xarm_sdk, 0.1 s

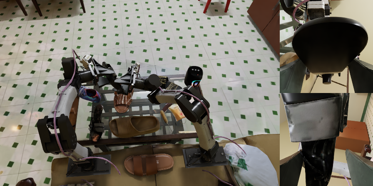R 331 141 255, 14 96 26, 0 26 -97, 72. L 373 167 274, 40 -89 -21, 0 -23 97, 71. Camera -134 48 964, 50 -3 -87, -7 -100 -1
right.set_servo_cartesian([330.6, 141.3, 254.8, -75.2, 2.2, -7.6])
right.set_gripper_position(708)
left.set_servo_cartesian([372.8, 166.6, 273.5, 102.4, -5.3, 23.1])
left.set_gripper_position(694)

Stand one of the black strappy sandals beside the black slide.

right.set_servo_cartesian([338.1, 141.5, 264.3, -74.2, 0.8, -9.4])
right.set_gripper_position(703)
left.set_gripper_position(306)
